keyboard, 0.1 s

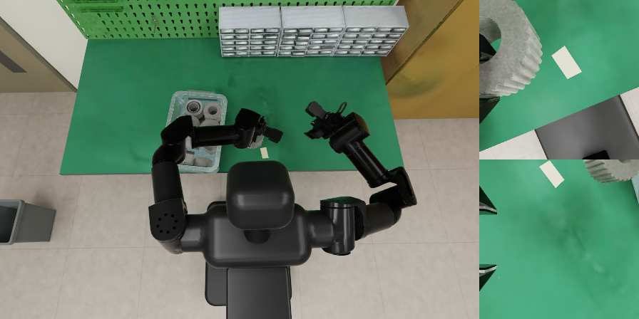R 321 1077 506, -32 90 31, 56 -8 82, 54. L 40 1116 462, -2 100 -2, -39 -3 -92, 36. Camera 1261, -1 95 32, 100 1 0

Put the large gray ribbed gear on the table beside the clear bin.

R> d2 f4 s6 k2 q1 l1 x1 L> d5 f11 e1 x21
